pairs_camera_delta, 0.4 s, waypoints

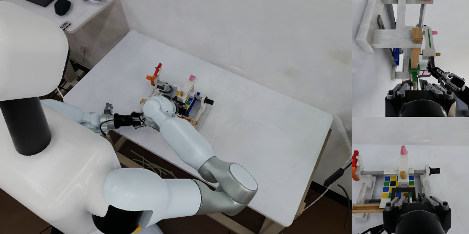R 30 -42 1261, 31 -7 95, 88 39 -26, 24. L -76 9 1302, 100 -5 0, -3 -54 -84, 23. Camera 1183, -2 -55 -84

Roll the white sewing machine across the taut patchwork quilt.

R: position x=-17 y=+4 z=-48 grip=+1 | L: position x=+0 y=+0 z=+0 rotation rx=-0.1 ry=+0.0 rz=+0.1 grip=+1
